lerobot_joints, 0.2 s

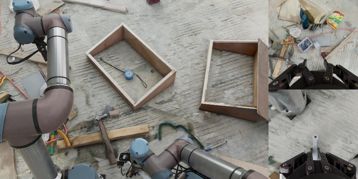R joints 131 -115 154 -128 -90 -4, 78 6 39, 0 0 -100, -71 70 0, 21. L joints 101 -76 73 -87 -89 70, 562 480 336, 0 0 -100, 86 51 0, 69. Camera -289 24 1305, 56 1 -83, 1 -100 0
{"right_j1.pos": 131.5, "right_j2.pos": -115.3, "right_j3.pos": 154.3, "right_j4.pos": -128.4, "right_j5.pos": -89.9, "right_j6.pos": -3.6, "right_grip.pos": 23, "left_j1.pos": 100.7, "left_j2.pos": -75.7, "left_j3.pos": 72.6, "left_j4.pos": -87.1, "left_j5.pos": -89.5, "left_j6.pos": 70.1, "left_grip.pos": 79}

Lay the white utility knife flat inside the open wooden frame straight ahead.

{"right_j1.pos": 131.5, "right_j2.pos": -119.5, "right_j3.pos": 151.6, "right_j4.pos": -121.6, "right_j5.pos": -89.9, "right_j6.pos": -3.6, "right_grip.pos": 0, "left_j1.pos": 100.7, "left_j2.pos": -75.7, "left_j3.pos": 72.6, "left_j4.pos": -87.1, "left_j5.pos": -89.5, "left_j6.pos": 70.1, "left_grip.pos": 79}
